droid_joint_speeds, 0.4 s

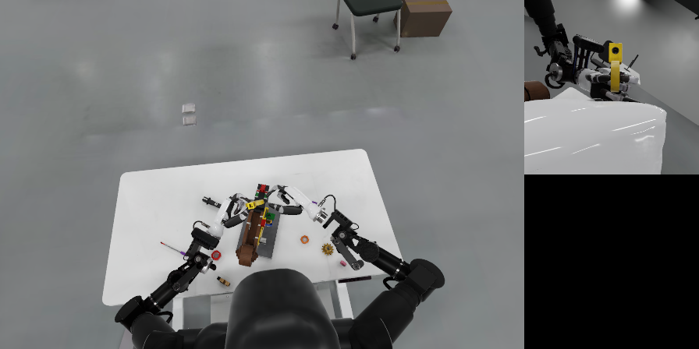R joints 43 -43 33 103 -50 -10 11, 407 -37 348, -19 98 -1, 84 16 52, 22, tips -57 134 183, -65 175 195, -55 135 143, -77 133 138, -98 136 136. L joints -24 22 -42 -98 54 18 -25, 395 25 358, -2 -95 30, 85 14 51, 10, tips 23 139 189, 29 170 200, 30 137 150, 52 135 148, 72 138 148. Camera 2 -7 1229, 50 -1 -87, -6 -100 -2

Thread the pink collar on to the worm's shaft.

[-0.16, -0.61, -0.13, 0.12, -0.39, 0.18, 0.16, 0.65, 0.000, 0.000, 0.000, -0.001, 0.004, 0.001, 0.000, 0.000, 0.000, 0.000, 0.000, 0.000, 0.000, 0.000, 0.000, 0.04, 0.30, -0.13, -0.14, -0.09, -0.05, 0.08, 1.00, 0.000, 0.000, 0.000, 0.000, 0.000, 0.000, 0.000, 0.000, 0.000, 0.000, 0.000, 0.000, 0.000, 0.000, 0.000]
